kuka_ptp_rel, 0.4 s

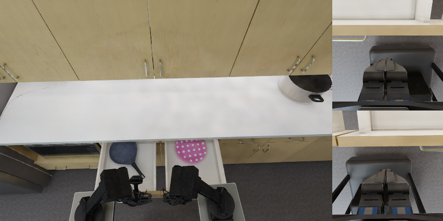R joints 79 32 63 49 -12 31, 59 -108 4, 14 1 -99, -3 -100 -2, 0. L joints -76 32 61 -64 -11 -10, 69 104 5, 14 1 -99, -4 -100 -1, 0. Camera -86 -48 1179, 54 -3 -84, -7 -100 -1

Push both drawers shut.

R: PTP_REL {A1 0.21, A2 -0.11, A3 -0.23, A4 1.68, A5 0.31, A6 -1.53}
L: PTP_REL {A1 0.10, A2 -0.08, A3 -0.10, A4 -0.12, A5 0.14, A6 0.22}
